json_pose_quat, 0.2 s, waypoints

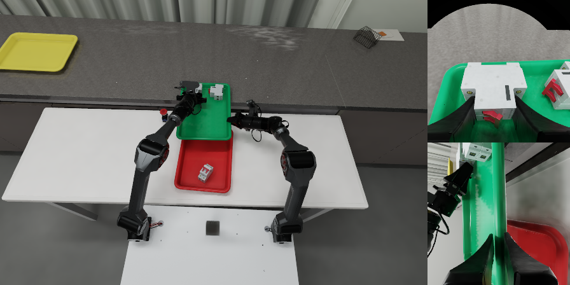R 470 -84 119, 38 81 -44, 0 -47 -88, 11. L 626 97 122, 86 -8 -51, -9 -100 0, 44. Camera -140 9 1001, 48 -1 -87, 1 -100 2
{"right": {"position": [0.470, -0.084, 0.119], "rotation": [0.503, -0.842, 0.101, -0.167], "gripper": 0.011}, "left": {"position": [0.626, 0.097, 0.122], "rotation": [0.023, 0.869, -0.038, 0.493], "gripper": 0.044}}

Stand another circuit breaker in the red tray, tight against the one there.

{"right": {"position": [0.472, -0.087, 0.118], "rotation": [0.503, -0.842, 0.102, -0.167], "gripper": 0.000}, "left": {"position": [0.619, 0.099, 0.167], "rotation": [0.023, 0.867, -0.039, 0.497], "gripper": 0.000}}
